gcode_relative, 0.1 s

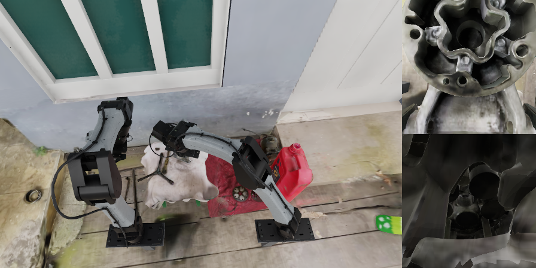R 326 91 85, 44 -8 -90, -29 -96 -6, 92. L 277 368 151, -10 44 -89, 98 20 -1, 84. Camera -154 36 900, 56 -1 -83, -3 -100 -1

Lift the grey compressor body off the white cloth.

T1 G91 G1 X0.2 Y0.0 Z2.0 A0.1 B-0.2 C0.1 S51.8
T2 G91 G1 X0.0 Y0.0 Z0.0 A0.0 B0.0 C0.0 S42.2
